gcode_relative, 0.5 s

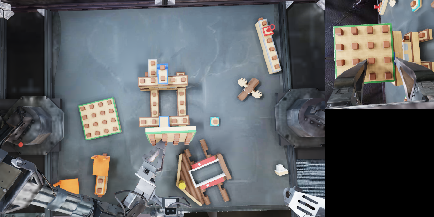R -218 -344 189, -1 0 -100, -51 -86 1, 57. L -69 22 166, 81 -55 -22, -27 -1 -96, 56. Camera -8 15 856, 7 1 -100, -3 -100 -1

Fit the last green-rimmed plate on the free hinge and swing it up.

T1 G91 G1 X0.0 Y0.0 Z0.0 A0.0 B0.0 C0.0 S58.3
T2 G91 G1 X-29.1 Y15.3 Z-2.9 A2.9 B3.9 C-1.4 S57.7
